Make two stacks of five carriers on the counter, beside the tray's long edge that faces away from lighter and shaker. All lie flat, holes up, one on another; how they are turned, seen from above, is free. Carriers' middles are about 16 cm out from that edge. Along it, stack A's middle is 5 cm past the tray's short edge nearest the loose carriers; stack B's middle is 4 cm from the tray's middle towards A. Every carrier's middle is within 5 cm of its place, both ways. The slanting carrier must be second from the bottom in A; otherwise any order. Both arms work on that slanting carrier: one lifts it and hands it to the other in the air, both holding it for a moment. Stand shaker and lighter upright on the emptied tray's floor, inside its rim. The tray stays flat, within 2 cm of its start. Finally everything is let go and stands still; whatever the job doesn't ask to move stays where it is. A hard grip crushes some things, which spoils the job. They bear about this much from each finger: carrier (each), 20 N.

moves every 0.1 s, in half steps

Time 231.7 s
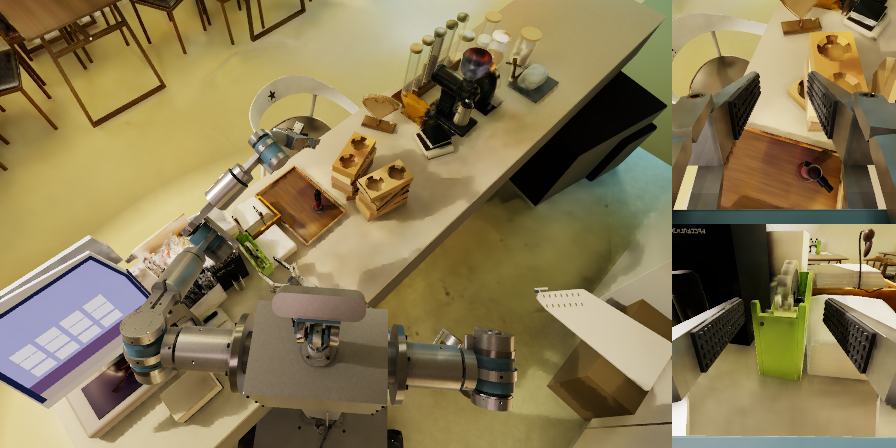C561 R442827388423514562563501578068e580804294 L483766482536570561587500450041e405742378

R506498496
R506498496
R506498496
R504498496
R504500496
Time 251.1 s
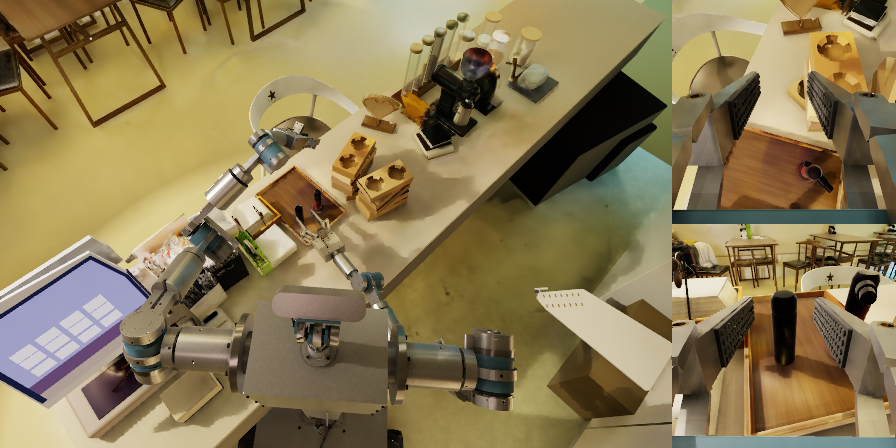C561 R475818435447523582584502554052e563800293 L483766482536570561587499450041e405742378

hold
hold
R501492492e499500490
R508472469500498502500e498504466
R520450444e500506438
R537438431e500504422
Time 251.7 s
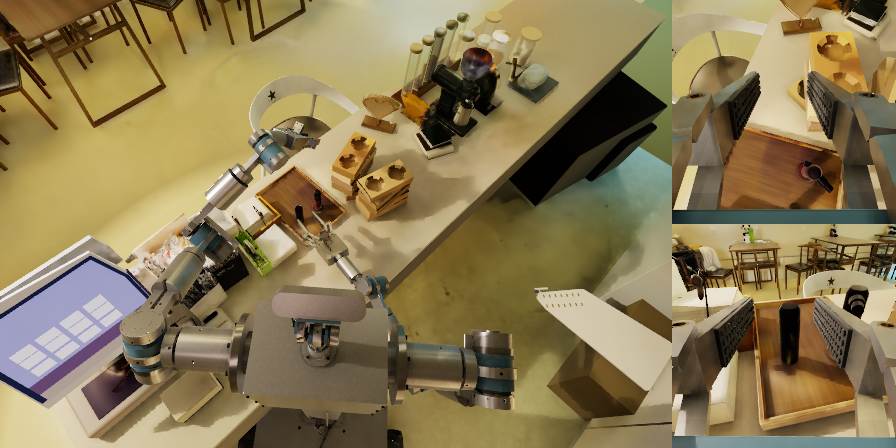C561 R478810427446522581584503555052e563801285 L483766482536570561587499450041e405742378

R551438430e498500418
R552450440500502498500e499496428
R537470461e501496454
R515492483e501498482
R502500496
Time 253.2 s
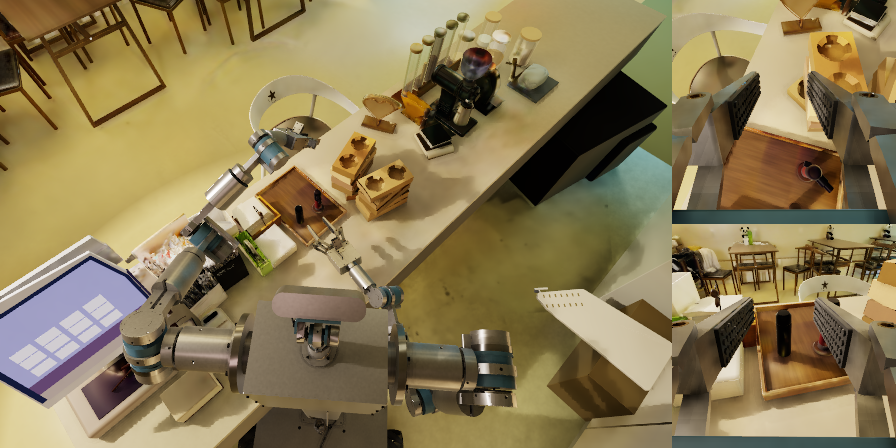C561 R487800417447523582584502554052e563801272 L483766482536570561587499450041e405742378

hold
hold
hold
hold
hold
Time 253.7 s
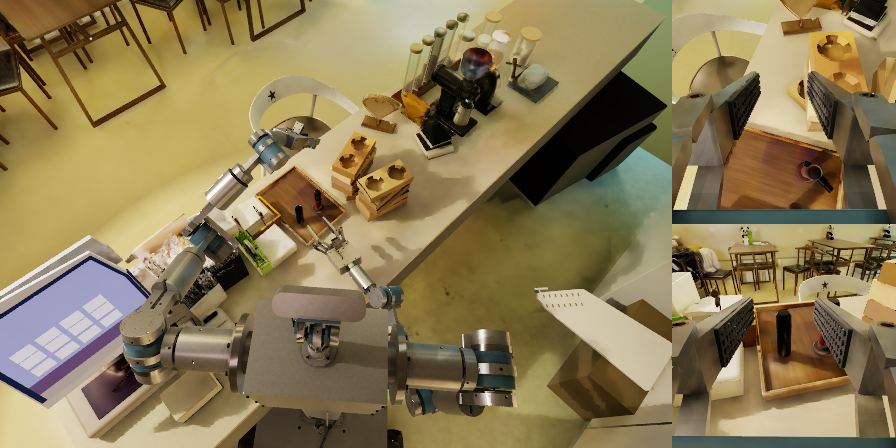C561 R487800417447523582584502554052e563801272 L483766482536570561587499450041e405742378

done
